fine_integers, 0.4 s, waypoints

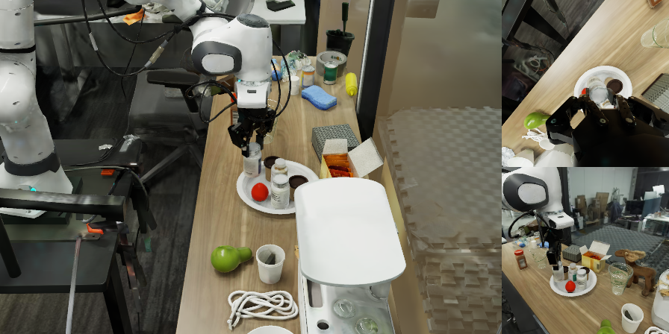R 547 42 123, 0 0 -100, 71 70 0, 40. Camera 582 -1122 973, -3 79 -61, 100 4 0
54683,4225,12341,-12081,-28963,-43,3995

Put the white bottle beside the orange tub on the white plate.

56296,3882,8541,-11999,-29042,5,2591
